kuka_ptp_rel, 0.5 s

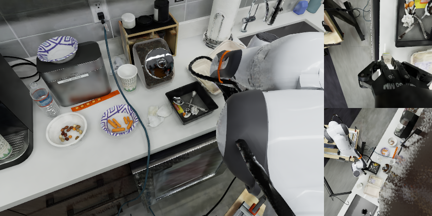R joints -21 15 -34 -123 14 134 47, 331 -455 57, 1 3 -100, 93 -37 0, 30. Camera 166 107 758, 42 -41 -81, -69 -72 0

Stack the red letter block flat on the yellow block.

PTP_REL {A1 0.60, A2 0.18, A3 -0.64, A4 0.07, A5 0.41, A6 0.03, A7 -0.10}
GRIP(0.3)
